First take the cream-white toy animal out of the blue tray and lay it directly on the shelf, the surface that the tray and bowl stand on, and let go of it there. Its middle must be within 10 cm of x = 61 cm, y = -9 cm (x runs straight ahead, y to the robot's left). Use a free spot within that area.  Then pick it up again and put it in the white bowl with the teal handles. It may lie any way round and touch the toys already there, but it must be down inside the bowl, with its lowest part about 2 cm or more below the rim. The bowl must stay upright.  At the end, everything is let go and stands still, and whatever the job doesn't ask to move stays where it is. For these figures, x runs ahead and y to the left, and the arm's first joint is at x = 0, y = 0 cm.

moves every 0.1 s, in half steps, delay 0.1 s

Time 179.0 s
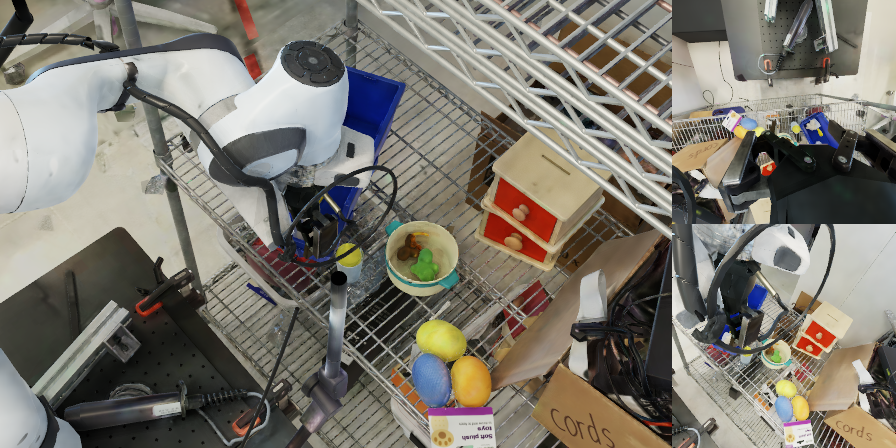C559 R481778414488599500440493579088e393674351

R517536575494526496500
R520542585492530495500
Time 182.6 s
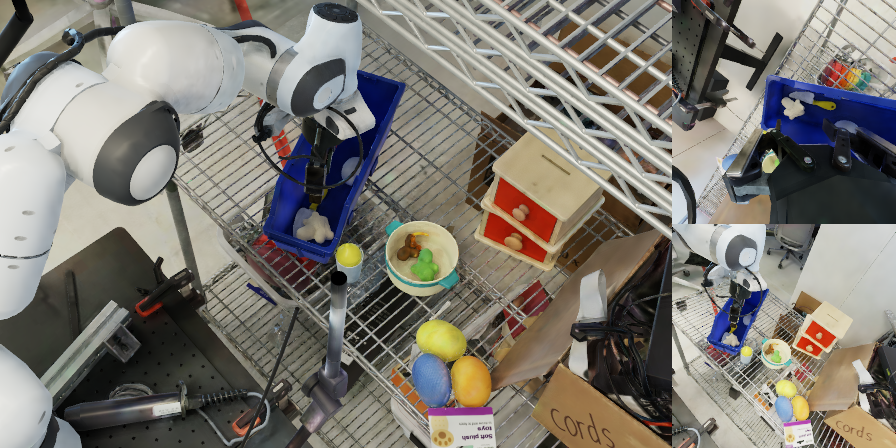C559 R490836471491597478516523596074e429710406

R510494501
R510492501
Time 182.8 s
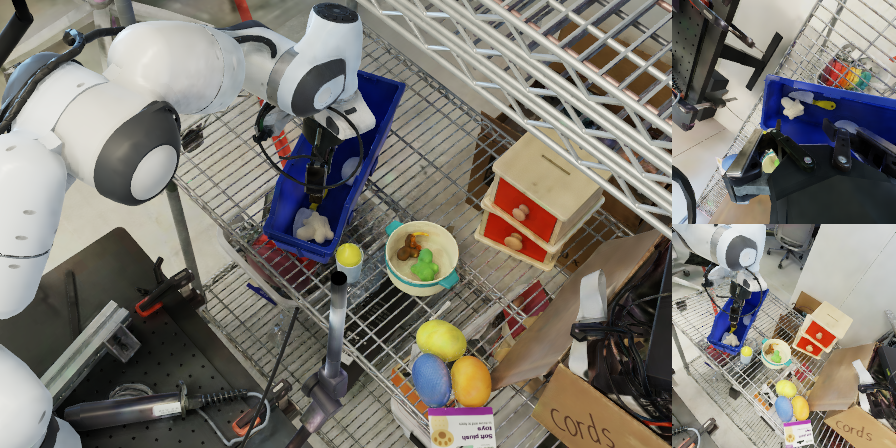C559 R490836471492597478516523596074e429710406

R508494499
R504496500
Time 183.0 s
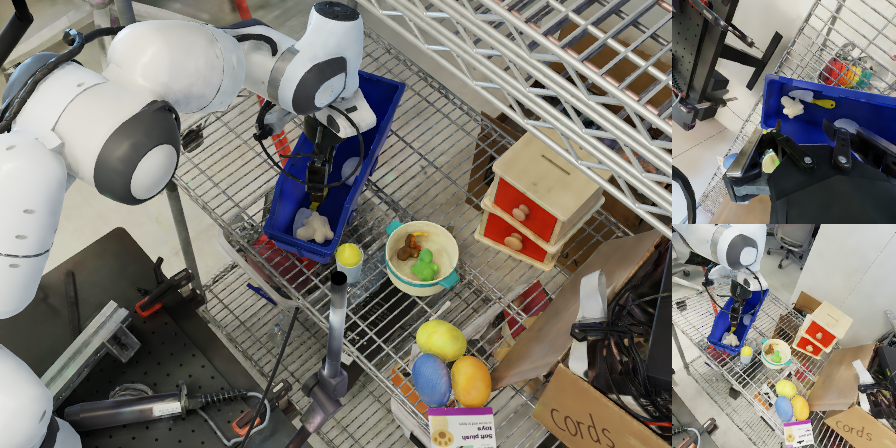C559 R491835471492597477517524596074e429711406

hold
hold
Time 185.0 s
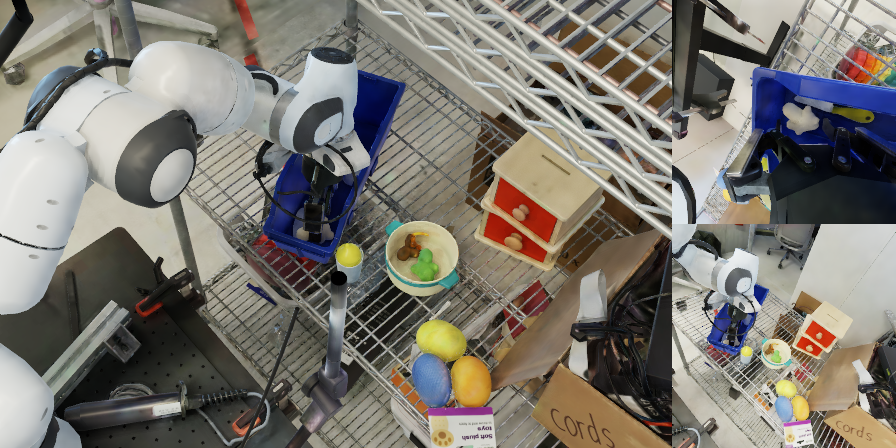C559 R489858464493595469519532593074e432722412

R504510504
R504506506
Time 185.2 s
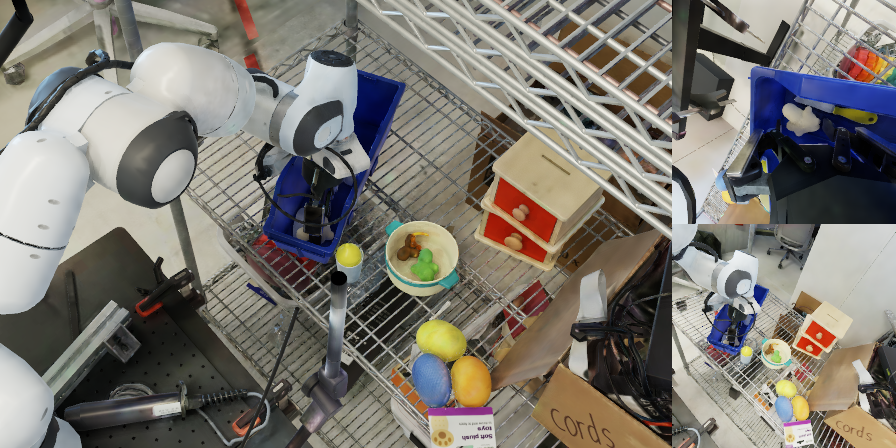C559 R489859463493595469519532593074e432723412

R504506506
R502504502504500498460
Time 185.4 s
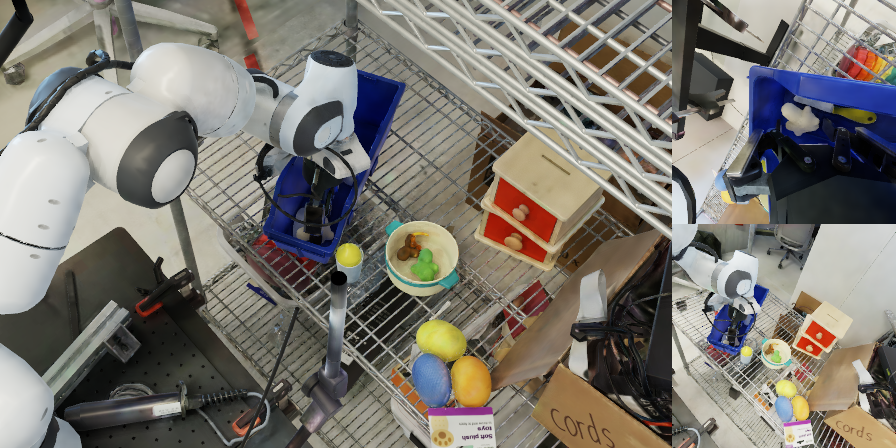C559 R490859464494595470519531593074e432723412

R500504500502500498460
R498502496500500500460
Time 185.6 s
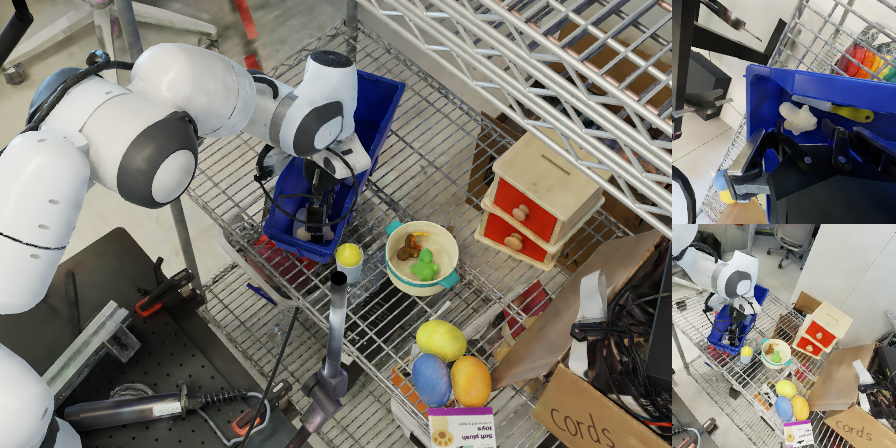C559 R490859465494595471519530594060e432723412

R496502496500500500460
R496500496500500500460
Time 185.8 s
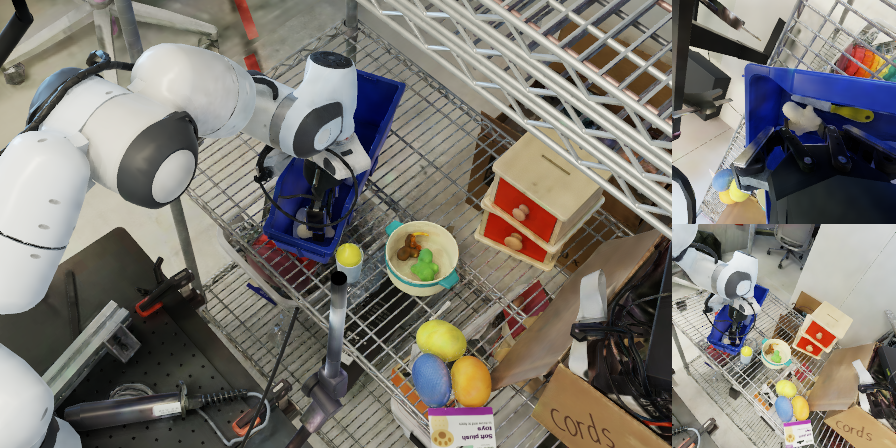C559 R490860465494595471519530594048e432723412

R496500496500500500460
R498498496500500500460
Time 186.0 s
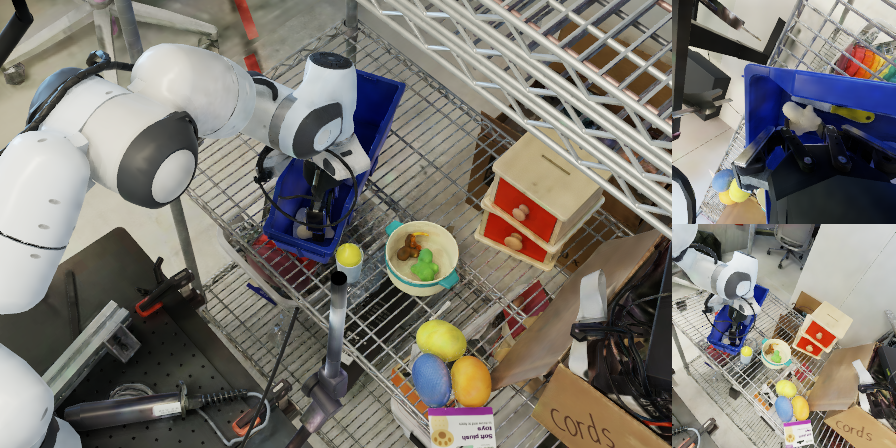C559 R490860464495596471519530594048e432723412

R498496498500500500460
R498496498
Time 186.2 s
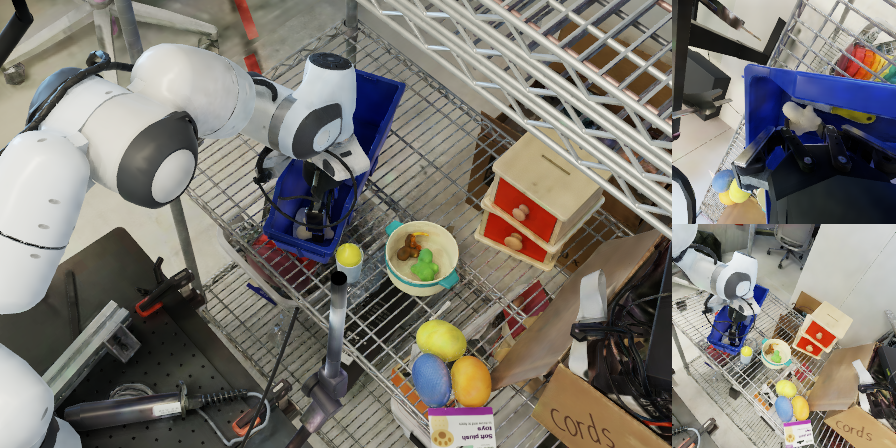C559 R490860464495596471519530594048e432723412

R498496498
R498496498
R498496498
R498482502
R500470506
R501446512
R501426512
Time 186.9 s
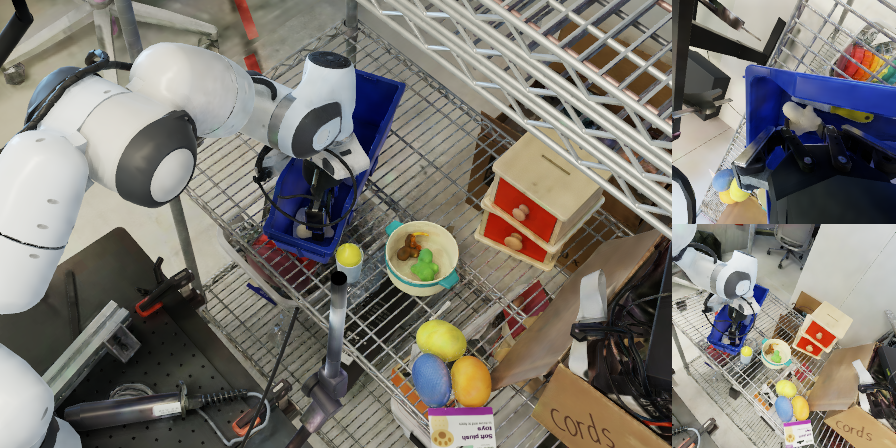C559 R491858465495596472519529594048e431722412

R496404504
R492388497
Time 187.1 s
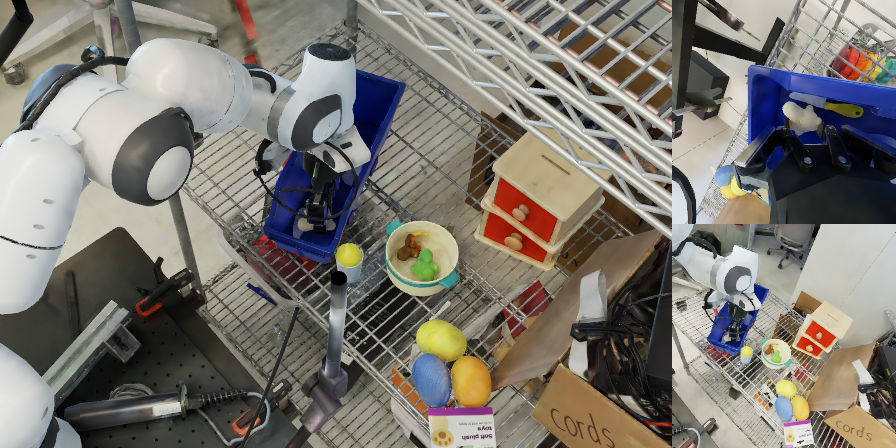C559 R491853467496596472519528594048e431719411

R489372485
R484362475496500504490
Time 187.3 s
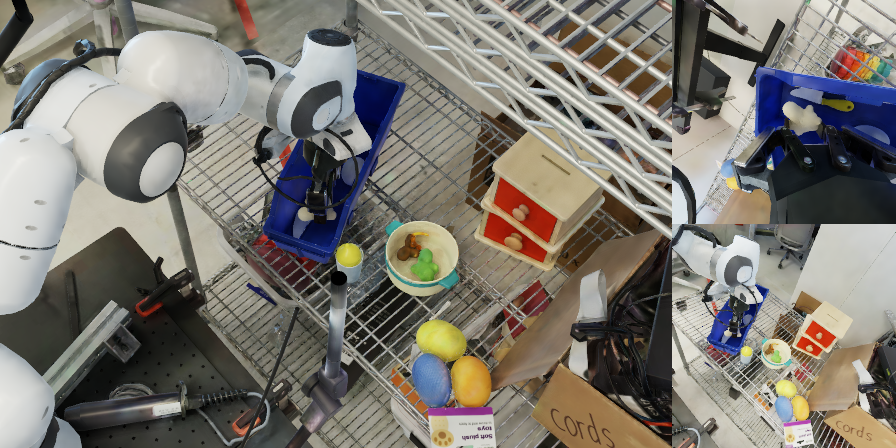C559 R491845467496596472520528594048e429715409

R482366471496500504490
R482374469496500504490
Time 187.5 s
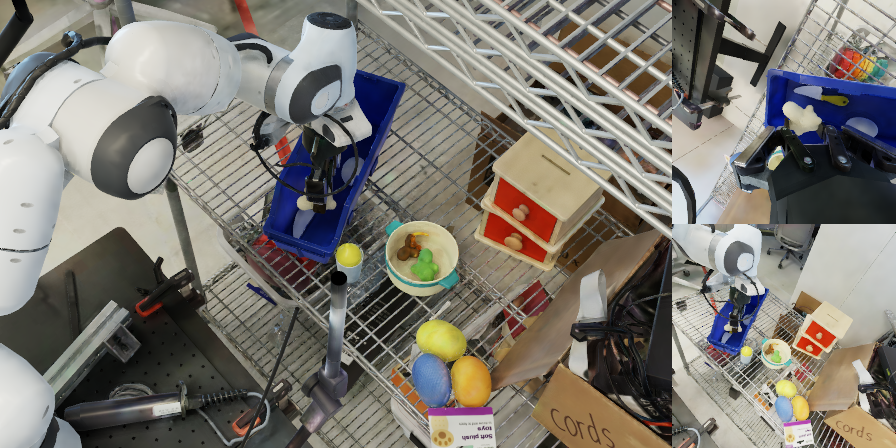C559 R491835466496596472521528594048e427709407

R482402473496498504490
R484426475496498504490
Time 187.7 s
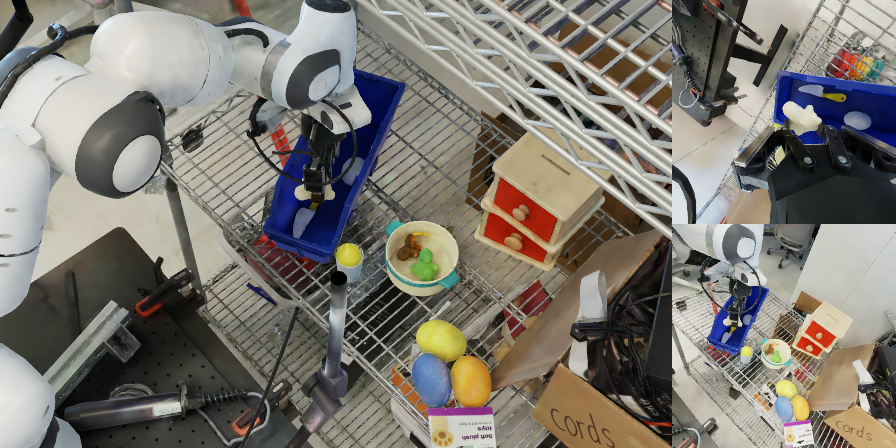C559 R490826465496596472522528594048e425704404

R487458481496496504490
R489480487496496504490
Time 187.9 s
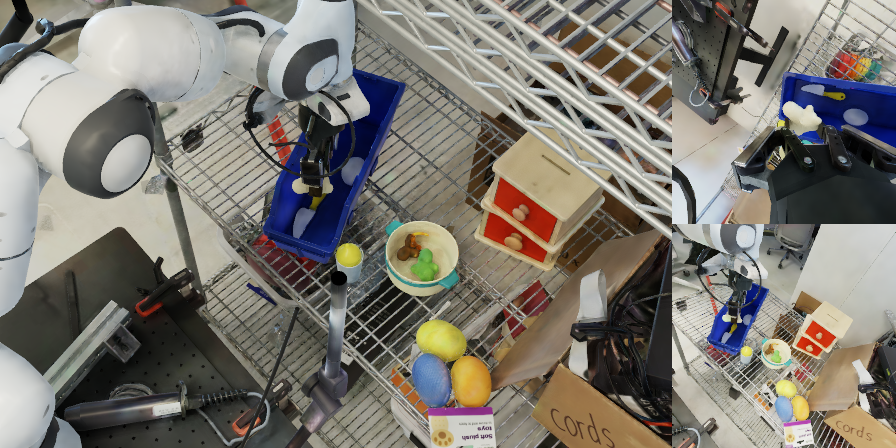C559 R490822464496596472522528594048e424702402

R493492490496496504490
R495496492496496504490
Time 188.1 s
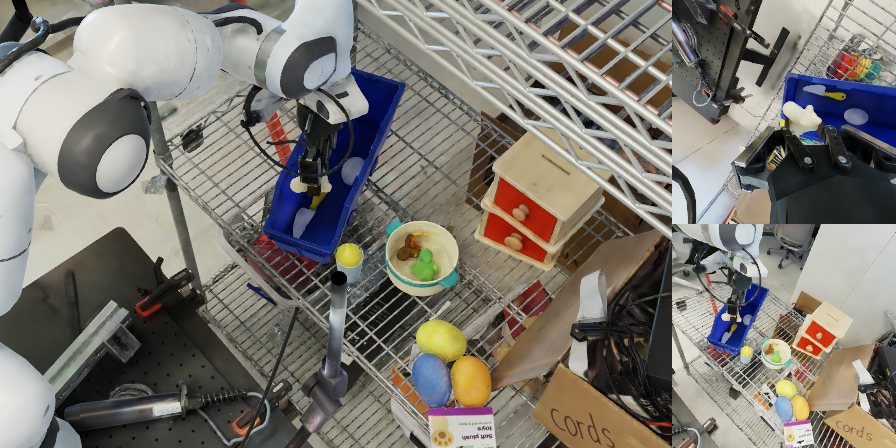C559 R489822463496596472522528593048e423701401

R498494494496496504490
R498494496498496504490
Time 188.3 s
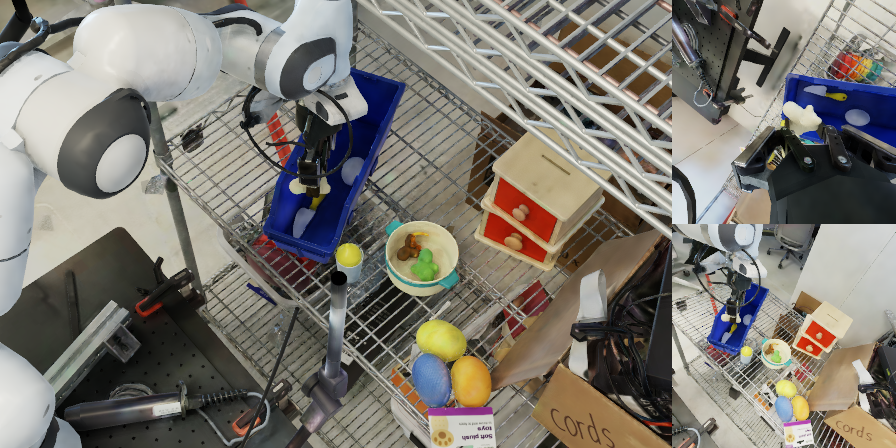C559 R489822463495596472521529593048e423701401

R500492498
R500492502
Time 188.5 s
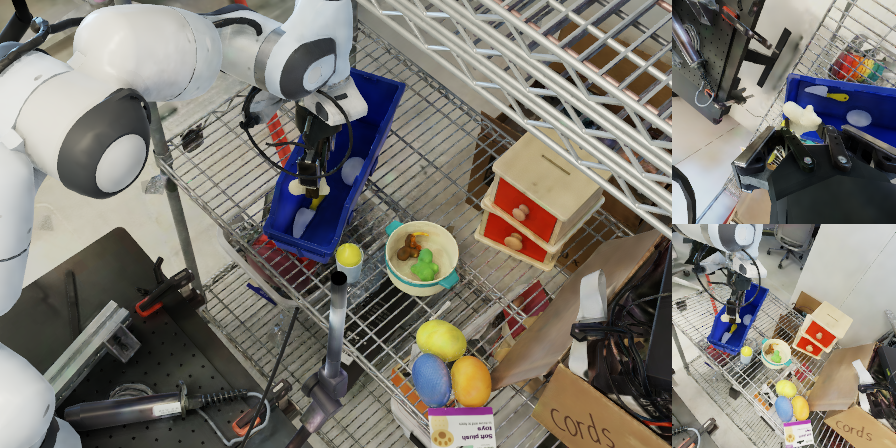C559 R489822462495596471521529593048e423701401

R500494502
R502496504
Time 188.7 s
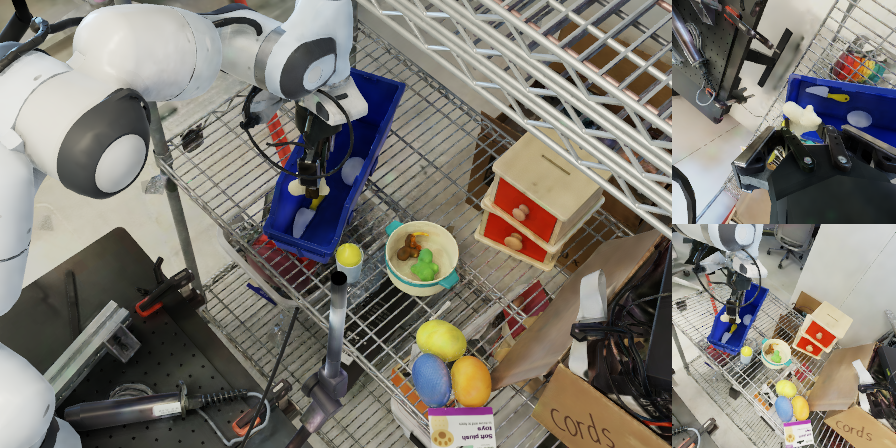C559 R488821462495595471520530593048e423701401

R502498506
R502500506
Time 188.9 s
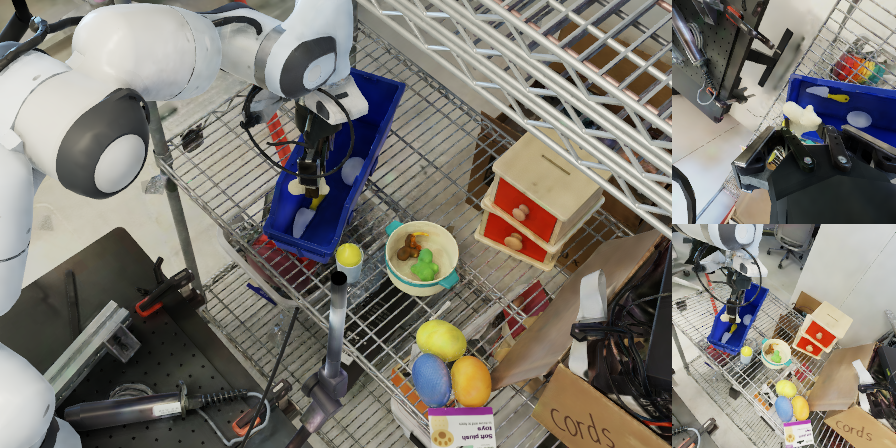C559 R489821462495595471519530594048e423700401

R502502504
R500504504
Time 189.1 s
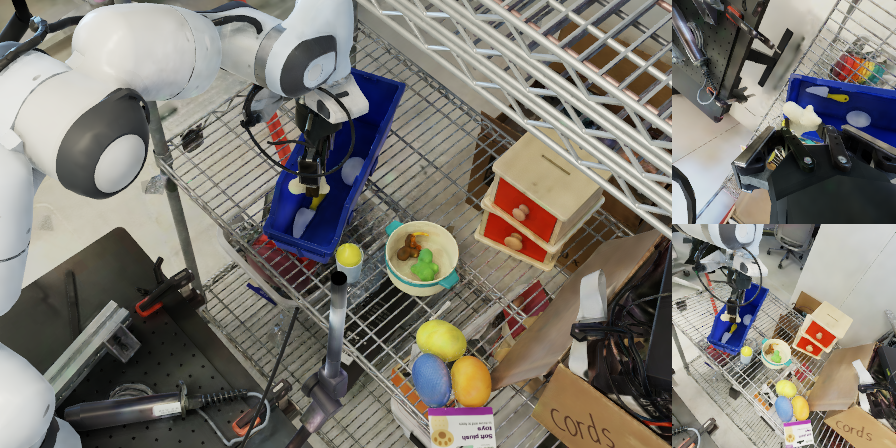C559 R489821462495595471519530594048e423700401

R500504504
R500504502
R511506483500496500490
R522506462500490500490
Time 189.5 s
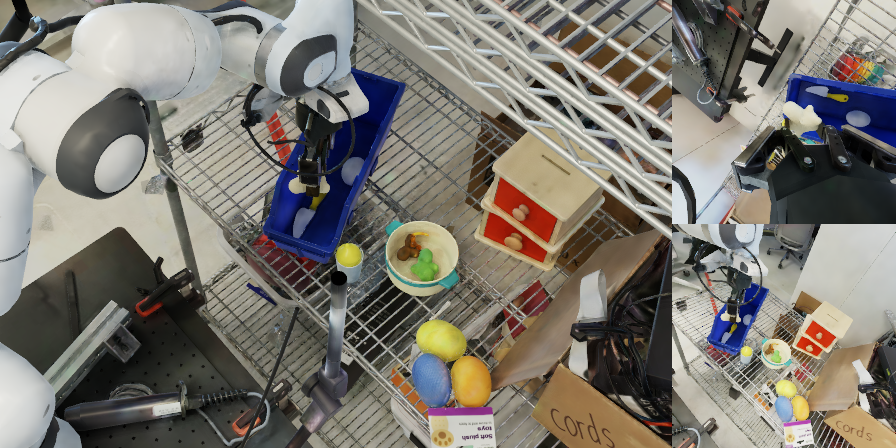C559 R489820462495595471519530594048e423700401

R536508437500484500490
R545508419500480500490
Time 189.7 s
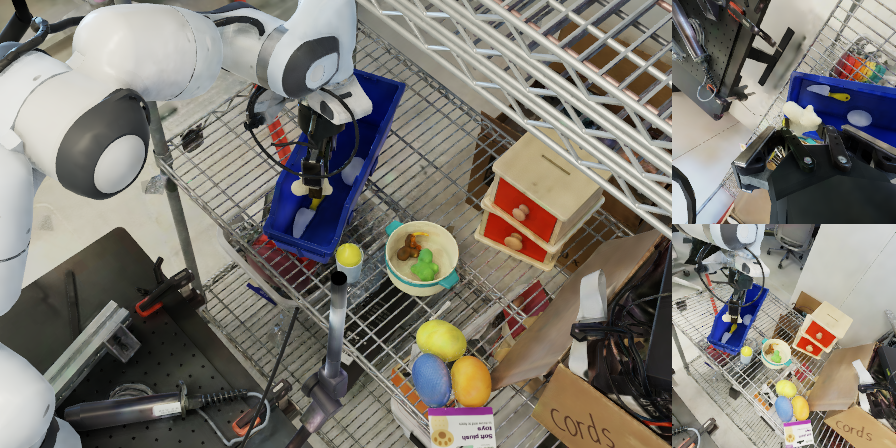C559 R490821460495595470517530594048e423700401

R548508409502478498490
R548508405504476498490
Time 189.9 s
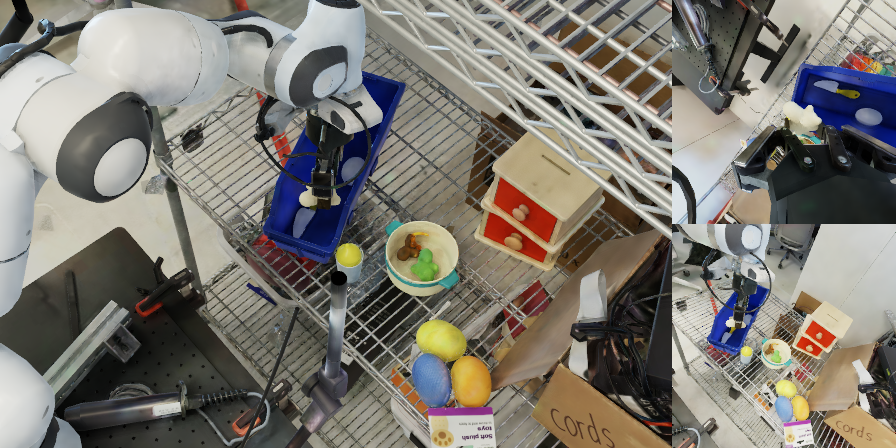C559 R495822453495595469511532594048e425700399

R544506405504472498490
R540506405504470498490
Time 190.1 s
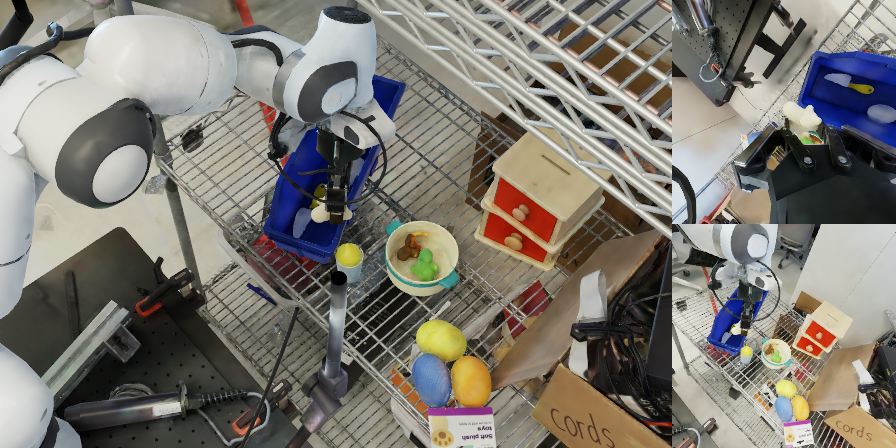C559 R500823447497595468505532595048e426699397

R527504428504476496490
R525510430504476496490
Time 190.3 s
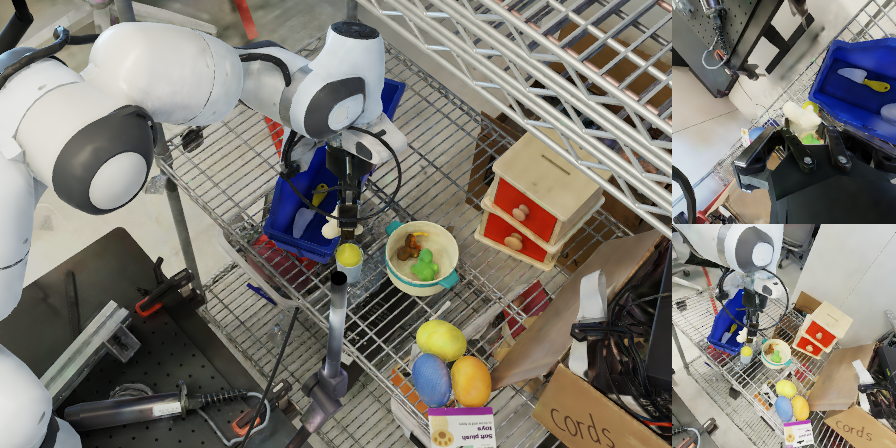C559 R503823442498595468501532595048e426698396

R527518428506472496490
R533524422506470496490
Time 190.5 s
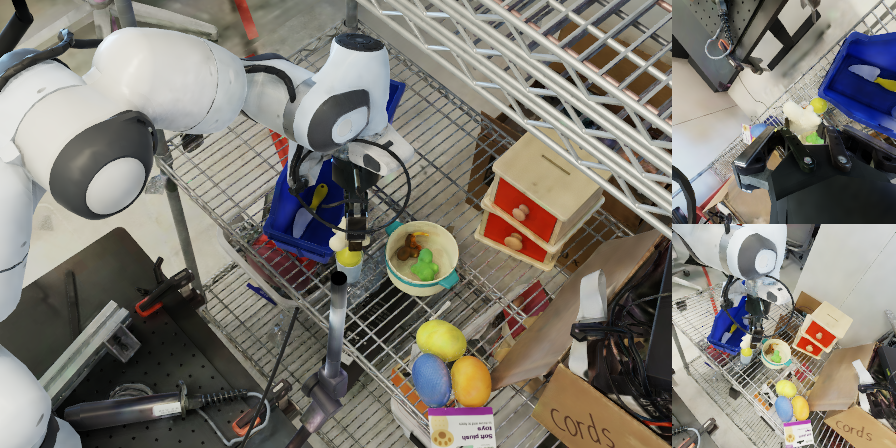C559 R506824436500595468494532595048e427697394

R526520432504476498490
R526530436504476498490
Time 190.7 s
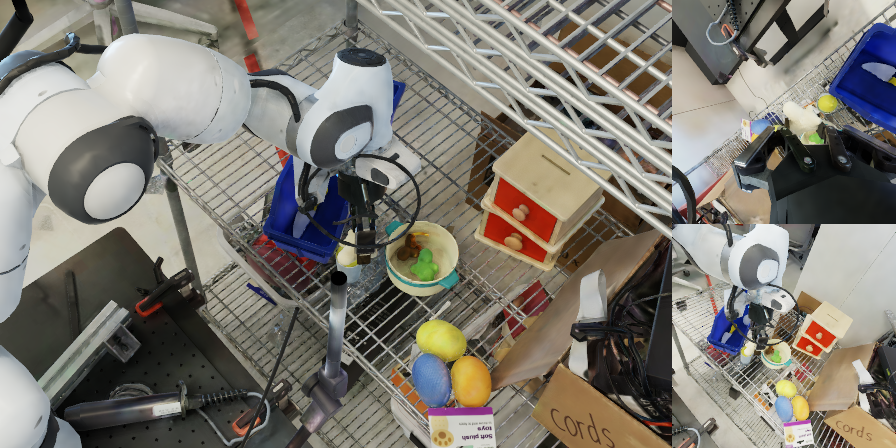C559 R509827430502595469489531594048e428697392

R526542442504474496490
R528554442506470496490
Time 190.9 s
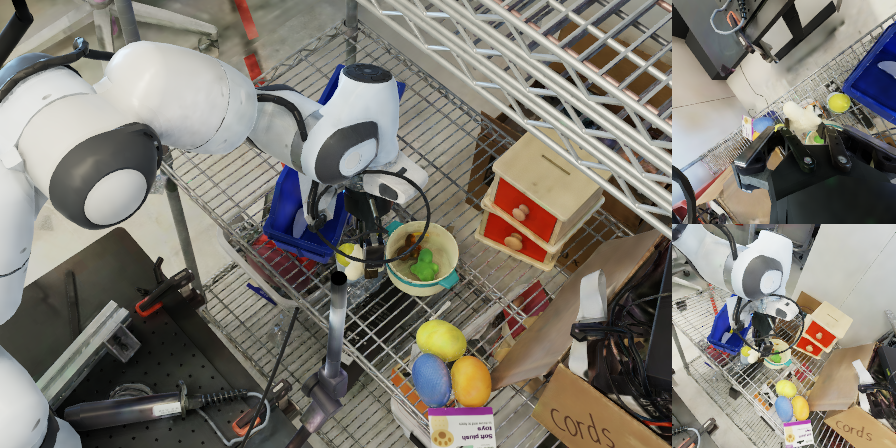C559 R512828426503595469484531594048e429697391

R526572446504468496490
R527586452504468498490
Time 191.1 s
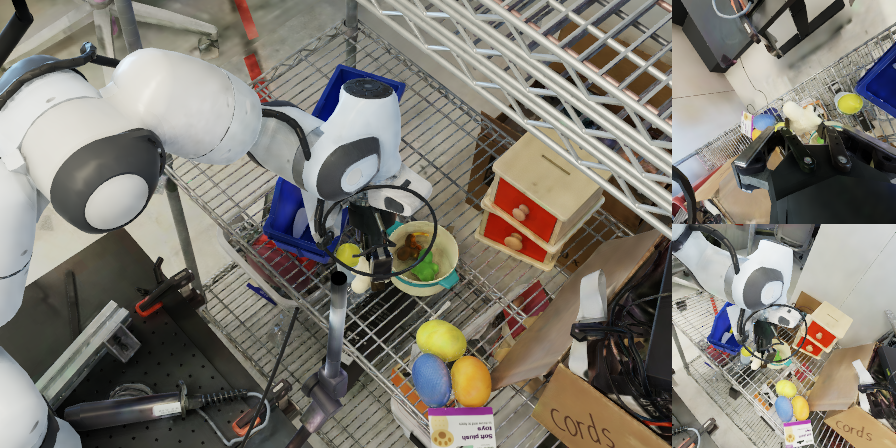C559 R514832422506595470477531592048e431697390

R522582466504472498490
R518586477504474498490
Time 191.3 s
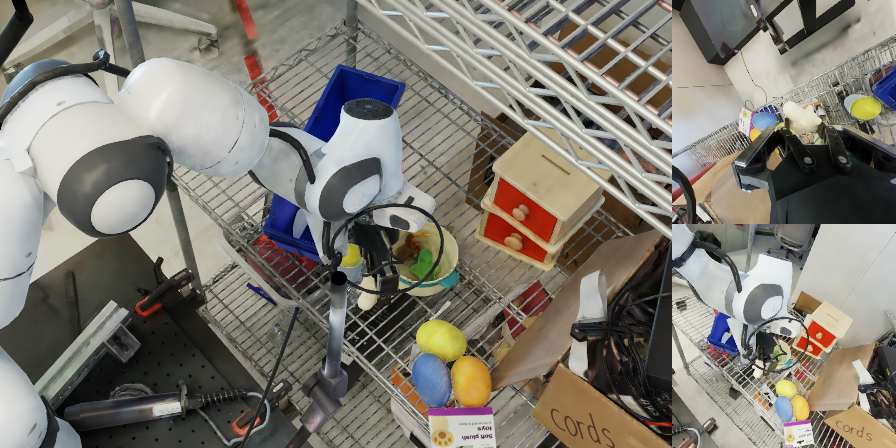C559 R516838418508595470471531591048e433699391

R517588483504474496490
R513586487504480496490
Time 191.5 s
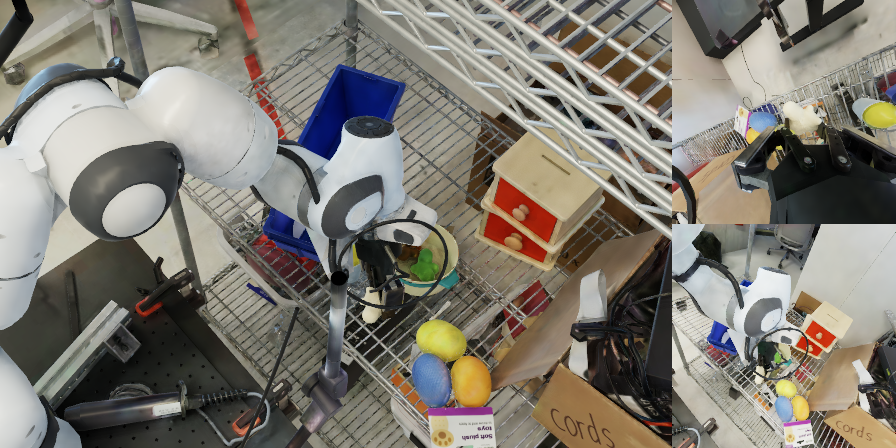C559 R517844417509595471466531589048e435702392

R509586489504486498490
R508576493504490498490
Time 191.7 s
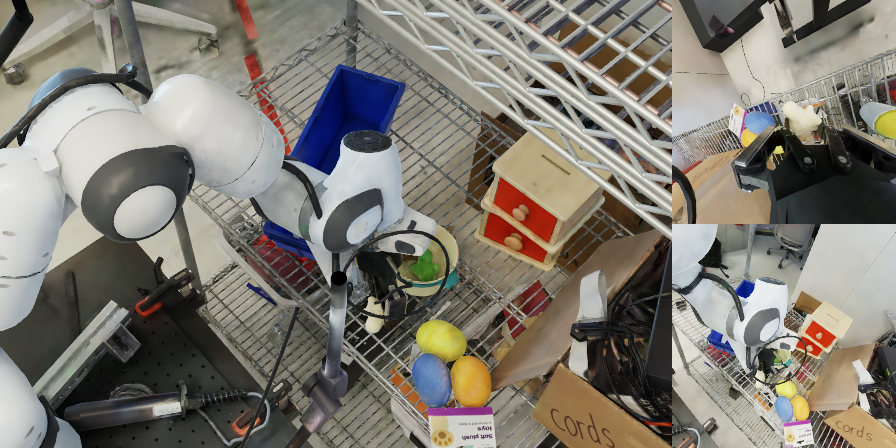C559 R517850415510595471463531588048e438705393

R508564499504492496490
R512548505504492496490
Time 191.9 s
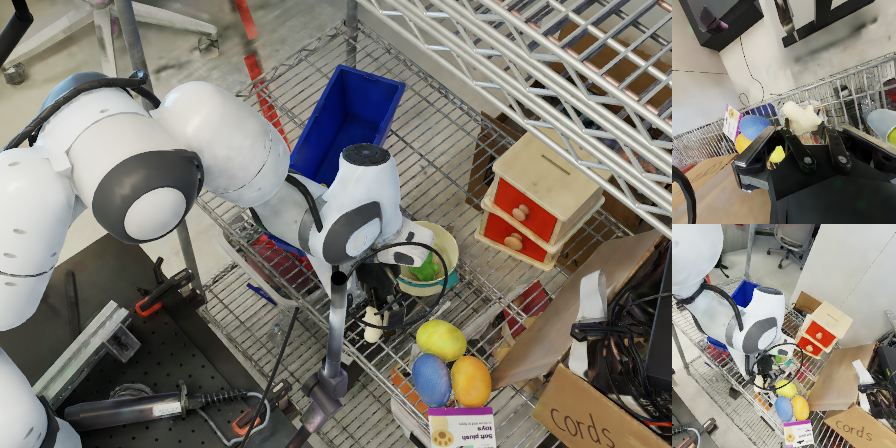C559 R517855414510595471462530587048e439708394

R513538507504494496490
R513524507504496496490
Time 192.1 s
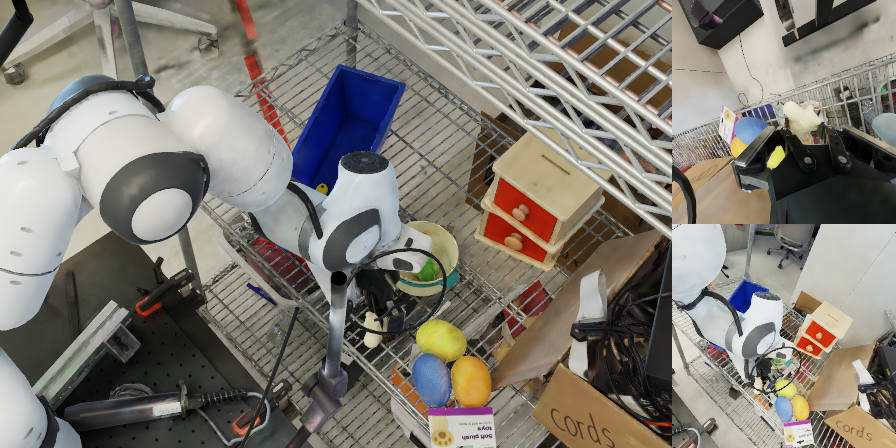C559 R517857414510595471461530587048e440709395

R511516507504496496490
R511510507504496496490
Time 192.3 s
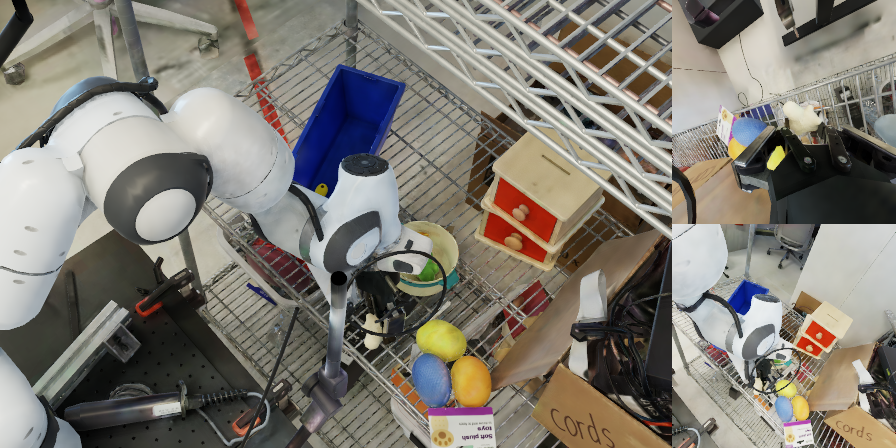C559 R517858414510595471461531587048e440710395

R509508507504496496490
R509508507504496496527
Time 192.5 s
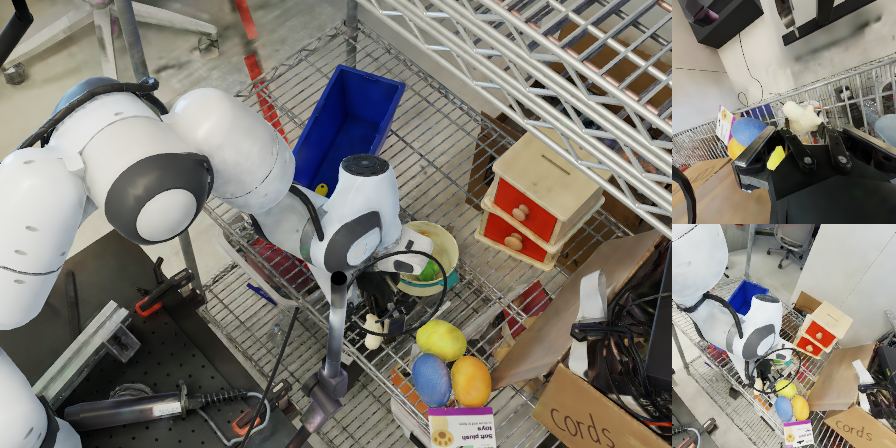C559 R517858415511595471461531587048e441710395

R508508505504496496527
R506508504504498498527
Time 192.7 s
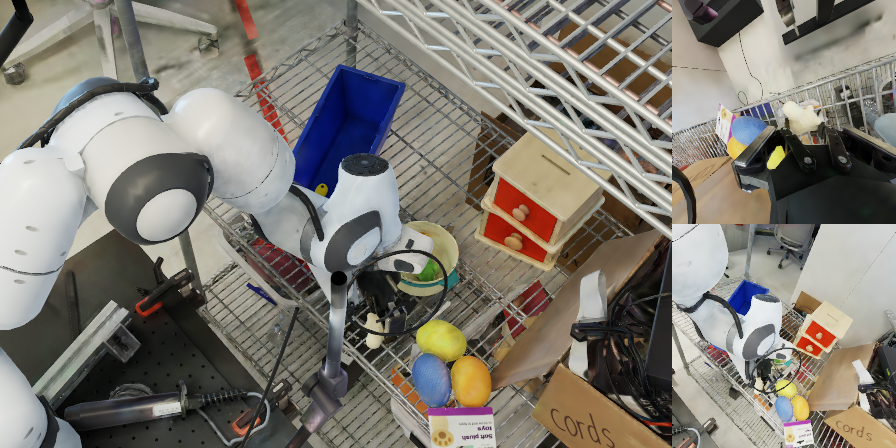C559 R518858415512595472460531586055e441711395

R502508502504500498519
R500506502502500500510
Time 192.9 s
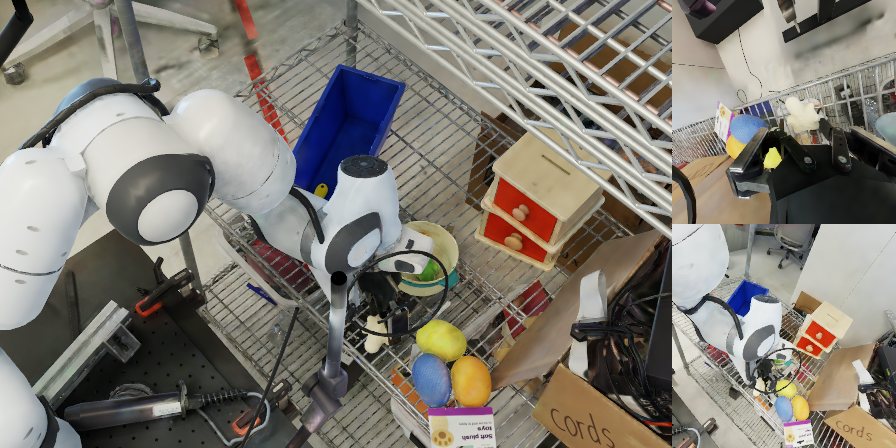C559 R519859415513595472460530586073e441711395

R496502502
R494500504
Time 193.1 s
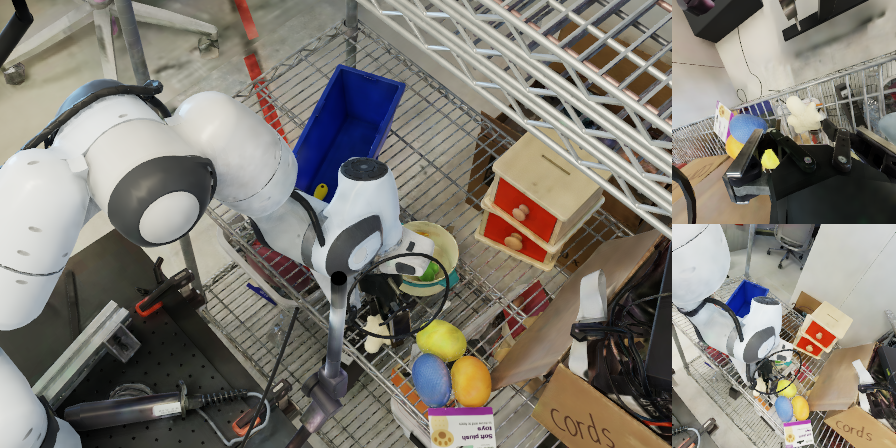C559 R519860415513595473459530586074e441711395

R496498504
R498498502
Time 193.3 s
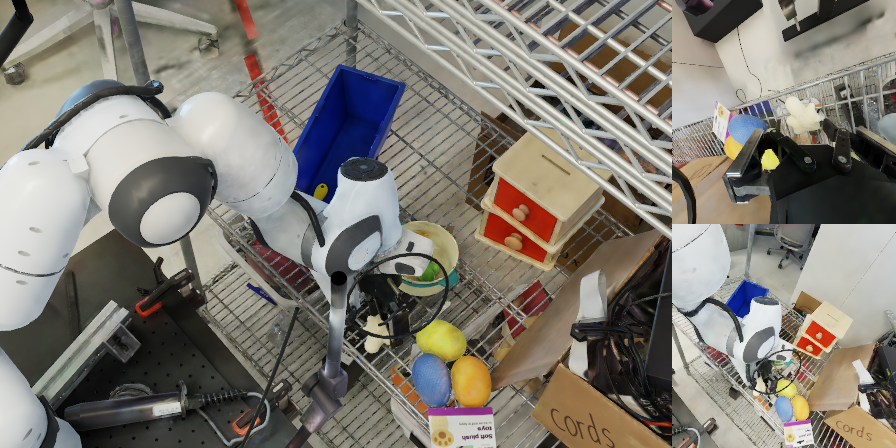C559 R519860415513595473459530586074e442711395

hold
hold
